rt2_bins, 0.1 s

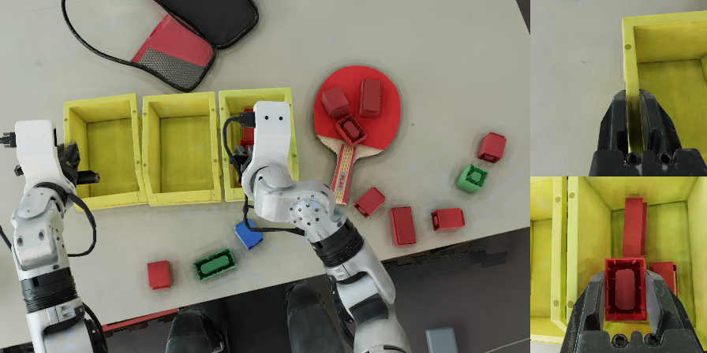R 395 -80 69, 67 8 -74, -17 -95 -26, 31. L 468 200 72, 80 -11 -60, -14 -99 0, 11. Camera 145 -45 838, 26 -6 -96, -23 -97 0

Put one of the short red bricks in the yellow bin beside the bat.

0 128 128 126 128 128 128 255 128 128 128 128 128 128 255
